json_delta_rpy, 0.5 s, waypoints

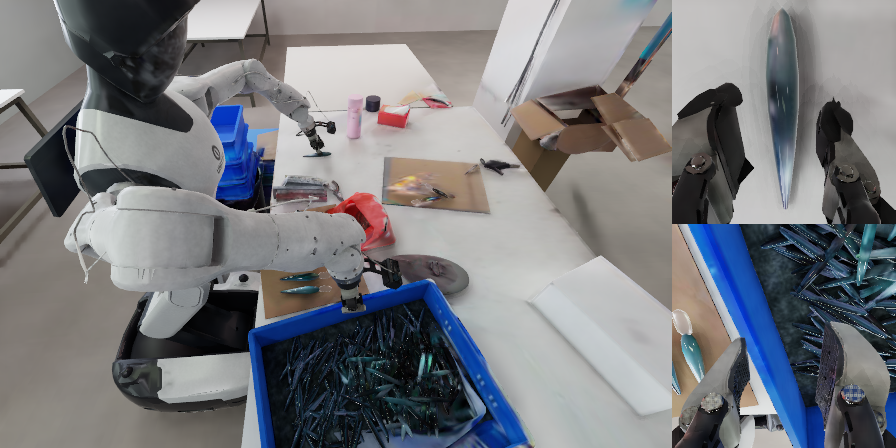R 450 -268 192, 17 -1 -99, -2 -100 0, 40. L 387 679 33, 34 7 -94, 4 -100 -6, 40. Camera 378 -634 885, 5 68 -73, 100 -7 0

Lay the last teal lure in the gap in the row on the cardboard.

{"right": {"position": {"x": -0.1, "y": 0.1, "z": -0.2}, "rotation": {"roll": 0.1, "pitch": 0.0, "yaw": 0.0}, "grip": 0.34}, "left": {"position": {"x": 4.7, "y": 1.6, "z": -17.3}, "rotation": {"roll": 0.0, "pitch": 0.1, "yaw": 0.0}, "grip": 0.34}}
